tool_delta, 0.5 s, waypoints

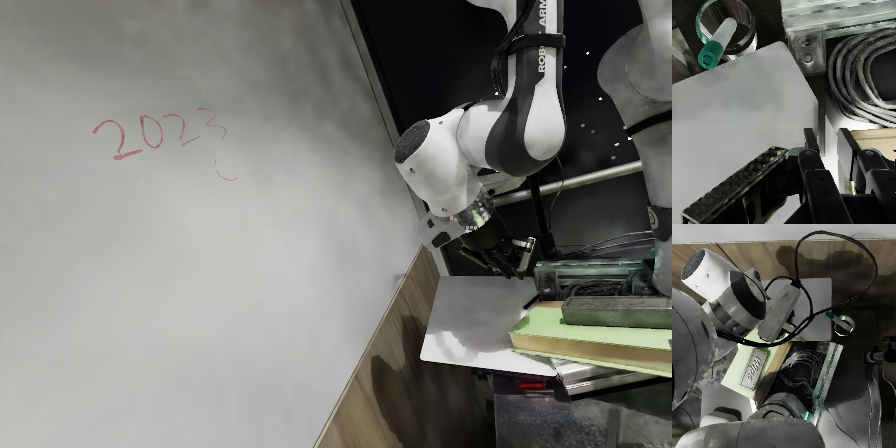R 227 332 588, 35 90 27, 60 1 -80, 21. Camera 451, -8 19 98, 92 39 0

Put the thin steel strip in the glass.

R477507514504513509500
